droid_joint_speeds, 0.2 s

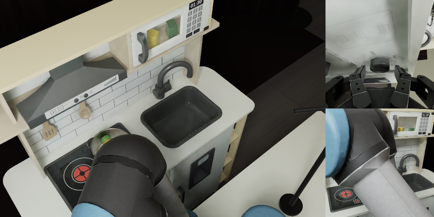R joints -140 -44 151 -202 -167 6, 295 108 -64, 64 -73 -23, 0 -29 96, 54. Camera -91 380 914, 50 -40 -77, -62 -78 0

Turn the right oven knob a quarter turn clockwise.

[-0.01, 0.05, -0.02, -0.09, -0.01, -0.07, 0.36]
